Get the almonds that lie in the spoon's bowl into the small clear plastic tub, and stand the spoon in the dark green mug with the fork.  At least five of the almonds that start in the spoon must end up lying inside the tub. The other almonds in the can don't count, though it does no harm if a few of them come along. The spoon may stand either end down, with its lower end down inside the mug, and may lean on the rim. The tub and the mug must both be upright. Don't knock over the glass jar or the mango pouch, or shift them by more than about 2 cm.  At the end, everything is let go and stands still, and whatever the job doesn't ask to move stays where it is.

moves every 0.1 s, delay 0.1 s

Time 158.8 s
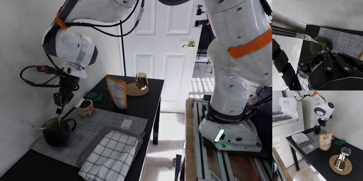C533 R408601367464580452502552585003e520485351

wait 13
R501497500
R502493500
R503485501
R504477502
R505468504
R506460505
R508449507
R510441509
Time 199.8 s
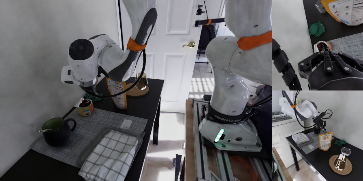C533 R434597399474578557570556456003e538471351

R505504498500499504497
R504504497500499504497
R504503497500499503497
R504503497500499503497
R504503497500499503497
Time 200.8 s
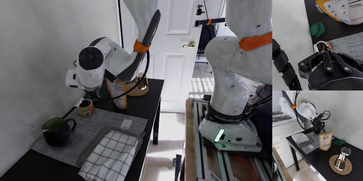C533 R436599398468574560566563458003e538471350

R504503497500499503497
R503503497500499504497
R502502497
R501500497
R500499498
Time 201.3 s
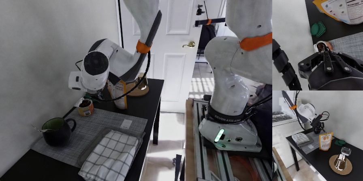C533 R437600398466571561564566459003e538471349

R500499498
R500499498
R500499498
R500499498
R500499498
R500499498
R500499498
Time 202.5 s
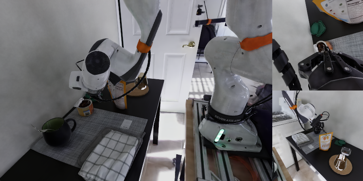C533 R437600397464572560563566459003e538471349

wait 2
R500499500
R499499500
R498499500
R498499501
R497499501
R496499501
R495499501
R494499501
R493499502
R493499502
R493500502
R493500502
R493500502
R494500502
R494500502
R495501502
R496502502
R498503502
R498503502
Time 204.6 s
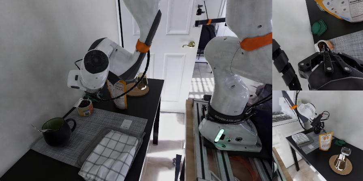C533 R435599397464571560562566459003e538471349

R499503501
R500502500
R501502500
R501502500
R501502500
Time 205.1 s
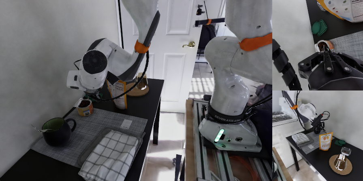C533 R435599398464571560563566459003e537472349

R501502500
R501502500
R501501500
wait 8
R502502499
R504503499501500501497
R504504499
R505504498502500502497
R505505498503500503497
R506505498503501504497
R506505497503501504497
R506505497503501504497
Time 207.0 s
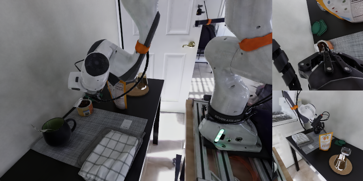C533 R435600398463570561563567460003e536472349

R506504497503501504497
R506504497503501504497
R506504497503501504497
R506504497503501504497
R506504497503501504496
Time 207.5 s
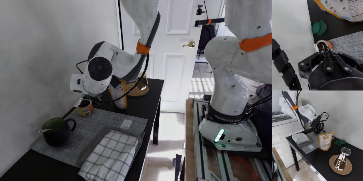C533 R436601397461568562561569461003e536472348

R506504497503501504496
R506504497503501504496
R506504497503501505496
R506504498503500505496
R506504498503500505496
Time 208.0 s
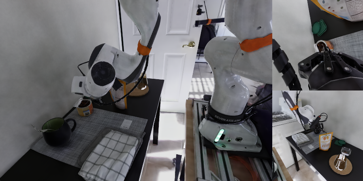C533 R436602397460566563559572463003e536473347

R505503498503500504496
R505503498503501504496
R505503498503501504496
R505503498503501505496
R505503498503500505496
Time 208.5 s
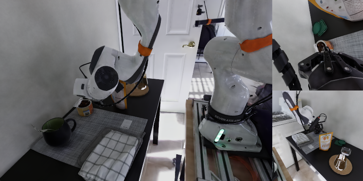C533 R437603396458564565557574464003e535473346

R505502498503500505496
R504501498503500505496
R503500498502500504496
R502499499502500503496
R502499499501500503496
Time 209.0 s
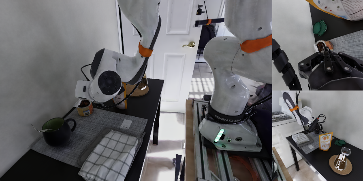C533 R438604396456561566555576465003e535473345

R502498499501500503496
R502499499501500503496
R502498499
R501498499
R500497499
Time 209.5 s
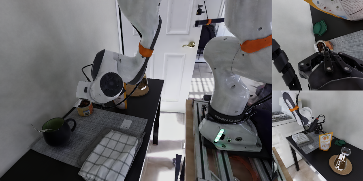C533 R438604396455560566554577466003e535474344

R500497499
R499497500
R499497500
R499497500
R499497500
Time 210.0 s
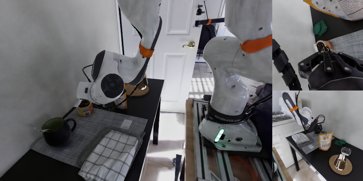C533 R438604396455560567553578466003e535474344

R499497500
R499497500
R499497500
R499497500
R499497500
R499497500
R499498500
R499498500
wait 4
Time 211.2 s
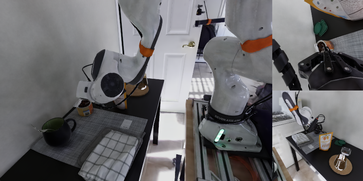C533 R438603396455559566553578466003e535473344

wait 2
R502502500
R503504500501500501497
R503504500
R503505500502501502497
R503505499502501502497
R502504499503501503497
R502505499503501503497
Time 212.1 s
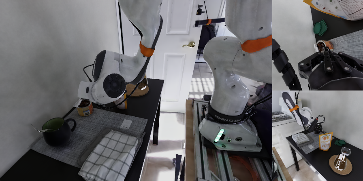C533 R439604396454559566552579466003e535473344

R502505499504501503497
R501505498504501503497
R501506498504501503497
R500506498504500503497
R500507498504500503497
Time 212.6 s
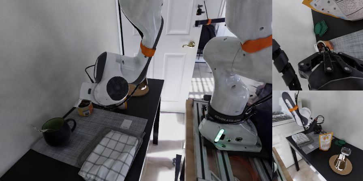C533 R440604396452557567550580467003e535473344

R500507499504501503497
R500507499504501503497
R500508498505501503497
R499508498505501503497
R499507498504501504497
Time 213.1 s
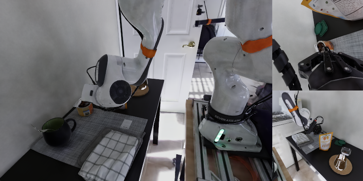C533 R440605395451554568548582469003e535474343

R498506499504500504497
R498505499504500503497
R498504500503500502497
R498504499503501502497
R498504499503501502497
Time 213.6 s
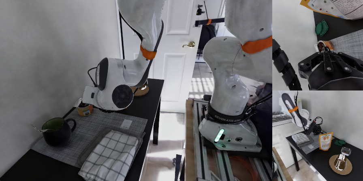C533 R440605395449552569546584471003e534475341

R498503499
R498502500
R498501501
R497499501
R498499501
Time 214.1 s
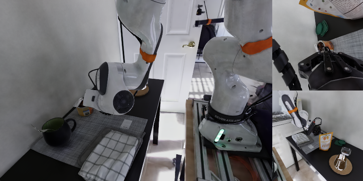C533 R440607395449549571544585473003e533476340

R499499501
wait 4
R500498501499500499497
R499496501498500498497
R499496501498500498497
R500495500497500497497
R501495500497500496497
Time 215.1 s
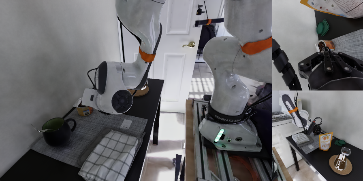C533 R439606395449549571543586472003e533476340

R502494500497499496497
R502493500497499496497
R503493500497499495497
R503493499496499495497
R503493499496499495497
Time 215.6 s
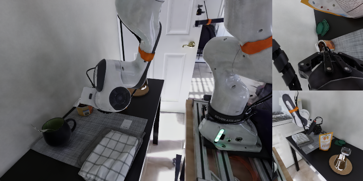C533 R438605395450551570545584471003e533475341

R504493499496499495497
R504493499497499495497
R504493498497499496497
R505493498497499496497
R505493498496499496497
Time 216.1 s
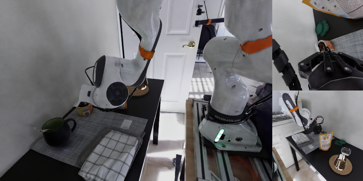C533 R438604396451554569547583469003e534474342

R505492498496499496497
R505492498496499496497
R505492498496499496497
R505492498496499496497
R505492498496498496497
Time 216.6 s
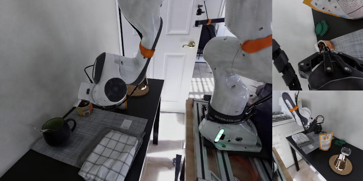C533 R438604396453556568548581466003e535474344

R506493497497498496497
R506493497497499496497
R508493496497499497497
R508494496497499497497
R509494496497498497497
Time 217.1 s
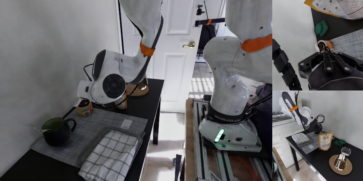C533 R438603396454558567549580465003e536473345

R510494496497498497497
R511494496498499497497
R512493496498499497497
R513493495498499498497
R513493495
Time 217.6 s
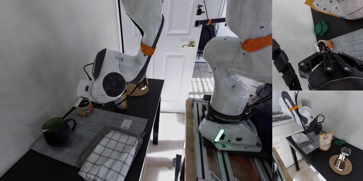C533 R439602395454559567550579465003e537472345

R513493495
R512493495500499499497
R512492495
R511491495501498500497
R511491494
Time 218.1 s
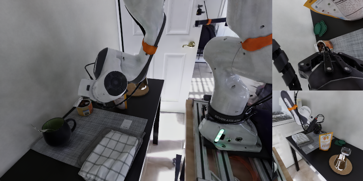C533 R440602395454559566550579464003e538471346

R511491493502498501497
R510491493502498502497
R510490493503498503497
R510490493503498503497
R510490492503498504497
